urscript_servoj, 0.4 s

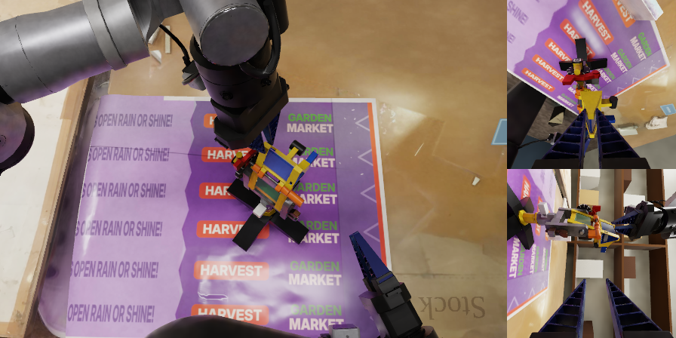R joints -32 -70 100 -114 104 70 -42, 306 -137 203, 76 65 6, -11 4 99, 32. L joints -99 47 -71 -78 108 84 -29, 408 33 271, -6 -18 -98, 89 -46 3, 17. Camera 153 -4 862, 34 7 -94, 21 -98 0
servoj([-0.5592, -1.2192, 1.7379, -1.9981, 1.8182, 1.2161, -0.7357]) # right
rq_move(176) # right
servoj([-1.7245, 0.8149, -1.2403, -1.3671, 1.8832, 1.4746, -0.4982]) # left
rq_move(213) # left

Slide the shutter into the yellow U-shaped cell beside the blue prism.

servoj([-0.5319, -1.2312, 1.7527, -1.9513, 1.8759, 1.2515, -0.6945]) # right
rq_move(175) # right
rq_move(255) # left
